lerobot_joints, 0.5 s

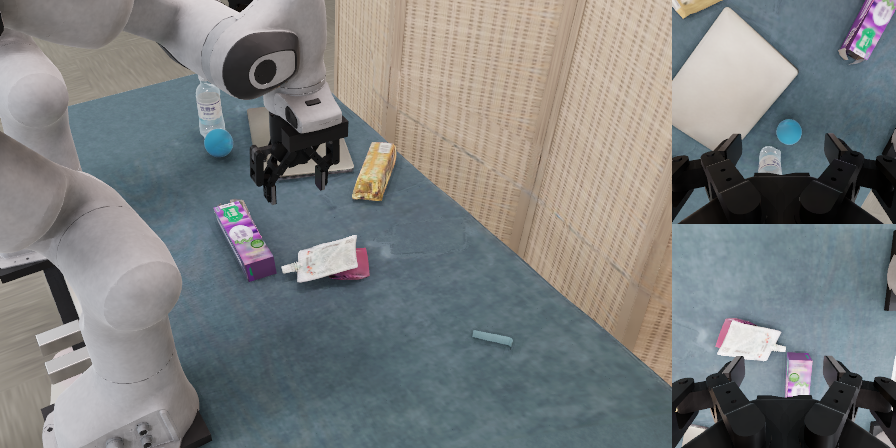R joints 8 -35 10 -160 8 124 59, 313 -144 239, -2 1 -100, -100 4 2, 76. L joints 5 -14 0 -138 -1 118 31, 429 290 263, -10 -4 -99, -93 -36 10, 80. Camera -71 -918 890, 39 66 -64, 86 -51 0
{"right_j1.pos": 8.1, "right_j2.pos": -35.4, "right_j3.pos": 10.2, "right_j4.pos": -160.4, "right_j5.pos": 8.4, "right_j6.pos": 124.1, "right_j7.pos": 58.9, "right_grip.pos": 89, "left_j1.pos": 5.3, "left_j2.pos": -14.0, "left_j3.pos": 0.3, "left_j4.pos": -137.9, "left_j5.pos": -1.4, "left_j6.pos": 118.4, "left_j7.pos": 30.5, "left_grip.pos": 94}

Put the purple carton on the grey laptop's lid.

{"right_j1.pos": 12.4, "right_j2.pos": -27.0, "right_j3.pos": 18.0, "right_j4.pos": -161.3, "right_j5.pos": 12.7, "right_j6.pos": 134.4, "right_j7.pos": 67.9, "right_grip.pos": 89, "left_j1.pos": 7.4, "left_j2.pos": 1.5, "left_j3.pos": 1.8, "left_j4.pos": -124.8, "left_j5.pos": -4.3, "left_j6.pos": 118.1, "left_j7.pos": 22.2, "left_grip.pos": 94}
